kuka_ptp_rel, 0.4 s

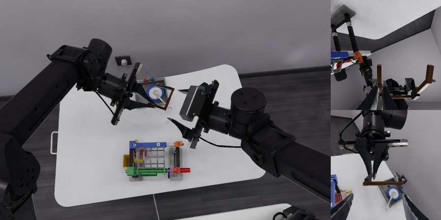R joints 25 81 37 25 -28 -29, 342 -66 240, 55 77 -34, 84 -48 26, 73. L joints -21 128 110 -67 59 -72, 364 -1 216, -31 -81 -51, 82 -49 29, 5. Camera 135 -7 743, 37 -5 -93, -13 -99 0

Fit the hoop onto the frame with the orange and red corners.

R: PTP_REL {A1 -0.03, A2 0.04, A3 -0.18, A4 0.33, A5 -0.09, A6 0.07}
L: GRIP(0.0)
